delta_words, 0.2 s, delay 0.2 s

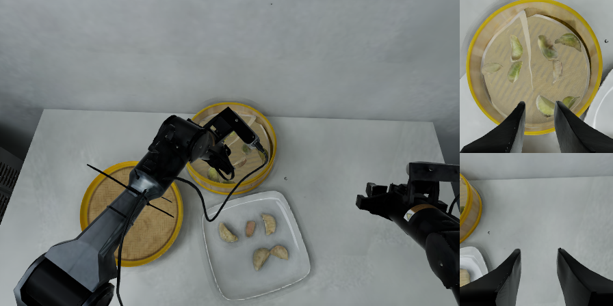R 295 553 184, 4 77 64, 100 1 -7, 37. L -32 612 303, 20 91 37, 66 15 -73, 28. Camera 777, 0 90 43, 100 1 0

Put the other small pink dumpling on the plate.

R right 18 down 13 near 36 tipaway 3 tipright 2 open 1 L right 34 down 37 away 8 tipnear 2 cw 4 tipleft 3 close 1
